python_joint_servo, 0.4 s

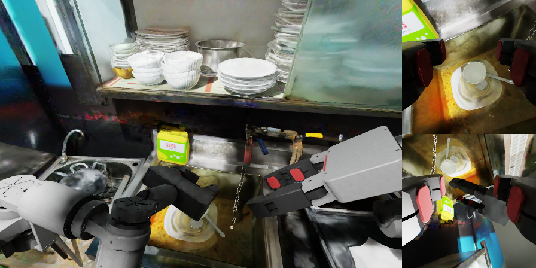R joints 166 -79 76 115 85 -124 35, 455 -166 450, 24 62 -75, -80 57 21, 106. L joints 13 95 3 -104 -29 92 -72, 626 11 300, 70 -23 -67, -51 -82 -26, 106. Torso joints 570. Base. Head 0 35. Camera 131 0 876, 81 1 -58, 1 -100 0
right.servo_j([2.892, -1.386, 1.330, 2.003, 1.484, -2.170, 0.606])
right.gripper.move(0.106)
left.servo_j([0.232, 1.656, 0.058, -1.814, -0.502, 1.603, -1.259])
left.gripper.move(0.106)
torso.move(0.570)
base.move(0.000, 0.000, 0.000)
head.move(0.000, 0.617)

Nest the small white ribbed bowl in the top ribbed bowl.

left.servo_j([0.261, 1.672, 0.110, -1.749, -0.467, 1.559, -1.283])
base.move(0.001, 0.000, 0.001)
